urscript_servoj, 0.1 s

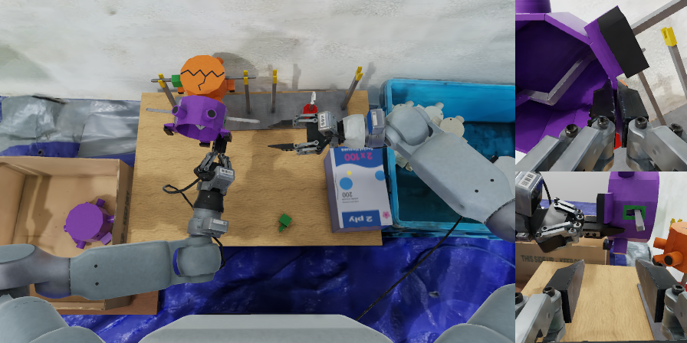R joints -13 40 -44 80 56 21 -57, 458 -23 405, 1 99 -15, 100 0 9, 45. L joints 30 -42 65 -113 -21 3 -75, 473 96 400, 99 -14 5, -10 -88 -46, 4. Camera 143 1 1184, 28 1 -96, 0 -100 -2
servoj([-0.2310, 0.6899, -0.7622, 1.3964, 0.9789, 0.3681, -0.9924]) # right
rq_move(142) # right
servoj([0.5163, -0.7313, 1.1290, -1.9695, -0.3616, 0.0512, -1.3026]) # left
rq_move(246) # left

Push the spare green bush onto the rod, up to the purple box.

servoj([-0.1322, 0.7295, -0.8199, 1.3239, 0.8097, 0.3661, -1.1671]) # right
rq_move(139) # right
rq_move(255) # left
